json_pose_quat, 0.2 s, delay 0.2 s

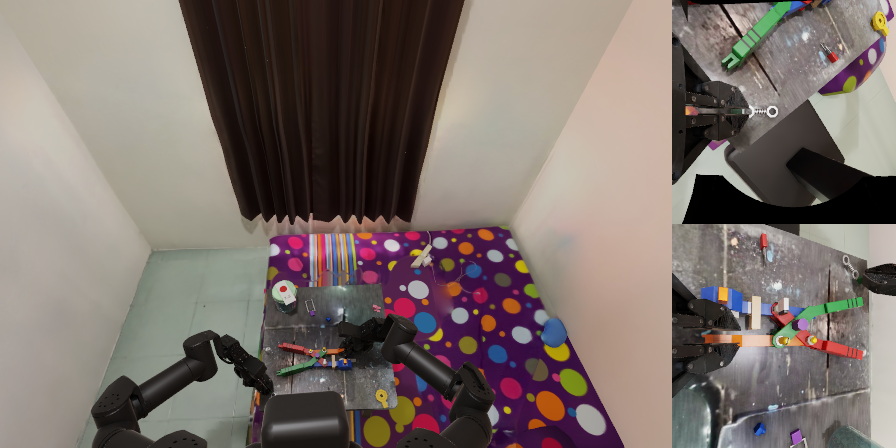R 437 -102 39, -3 50 -87, 100 5 0, 16. L 297 161 31, -33 -46 -83, -82 58 1, 8. Camera -40 -46 1335, 65 -2 -76, 0 -100 2
{"right": {"position": [0.437, -0.102, 0.039], "rotation": [0.188, -0.667, -0.699, -0.177], "gripper": 0.016}, "left": {"position": [0.297, 0.161, 0.031], "rotation": [0.263, 0.441, -0.848, 0.134], "gripper": 0.008}}

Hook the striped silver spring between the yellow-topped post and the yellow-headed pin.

{"right": {"gripper": 0.000}, "left": {"position": [0.325, 0.138, 0.111], "rotation": [0.254, 0.462, -0.838, 0.141], "gripper": 0.000}}
